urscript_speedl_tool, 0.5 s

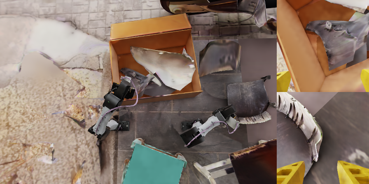R 567 1350 36, 70 70 -18, -56 37 -74, 41. L -184 1101 239, 4 84 54, 94 15 -30, 89. Camera 1443, -8 98 18, 100 8 0

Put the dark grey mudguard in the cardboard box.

speedl(in_tool([-0.001, 0.000, 0.000, 0.00, 0.00, 0.00]), a=5) # right
rq_move(144) # right
speedl(in_tool([0.001, 0.000, 0.000, 0.00, 0.01, 0.00]), a=5) # left
rq_move(12) # left
